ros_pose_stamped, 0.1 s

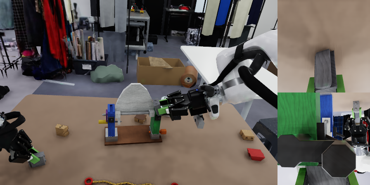R 515 -97 180, 1 94 -33, -100 1 0, 48. L 374 346 40, 17 -47 -86, 94 35 0, 25. Camera -115 16 593, 87 -3 -49, -1 -100 6
right_pose: {position: {x: 0.5146, y: -0.0969, z: 0.1797}, orientation: {x: -0.574, y: 0.579, z: 0.406, w: 0.413}}
right_gripper: {position: 0.0479}
left_pose: {position: {x: 0.3743, y: 0.3456, z: 0.0400}, orientation: {x: 0.552, y: 0.792, z: -0.149, w: 0.213}}
left_gripper: {position: 0.0248}

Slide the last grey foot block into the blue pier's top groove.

right_pose: {position: {x: 0.5153, y: -0.0979, z: 0.1777}, orientation: {x: -0.575, y: 0.579, z: 0.407, w: 0.411}}
right_gripper: {position: 0.0476}
left_pose: {position: {x: 0.3744, y: 0.3454, z: 0.0401}, orientation: {x: 0.552, y: 0.792, z: -0.149, w: 0.213}}
left_gripper: {position: 0.0000}
